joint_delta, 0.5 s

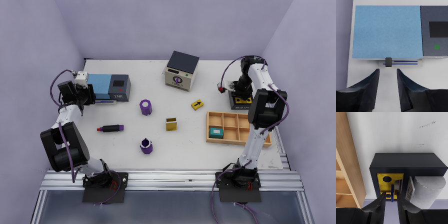R joints -6 122 104 -73 0 -96, 405 -380 78, -2 0 -100, 100 -1 -2, 24. L joints 23 86 50 -1 19 14, 392 412 112, 82 -1 -58, -2 -100 -1, 35. Camera -150 10 957, 47 1 -88, 0 -100 -1

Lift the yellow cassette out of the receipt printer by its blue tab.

R495497476527499495499 L500500500500500500501
